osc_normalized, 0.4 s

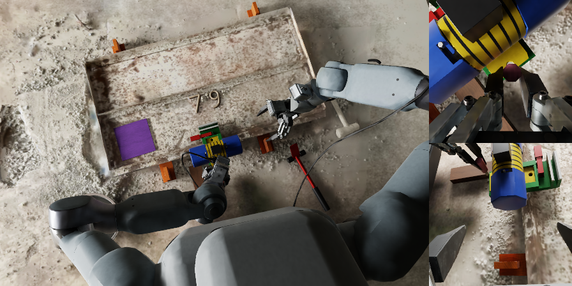R 333 -163 232, -18 63 -76, 98 7 -17, 95. L 247 4 138, 39 -18 -90, -54 -84 -6, 16. Camera 140 43 1331, 16 -3 -99, -21 -98 0

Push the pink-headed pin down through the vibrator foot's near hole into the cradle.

[0.000, 0.000, 0.000, 0.000, 0.000, 0.000, -0.88, 0.004, -0.025, -0.048, -0.006, 0.021, 0.098, 1.00]
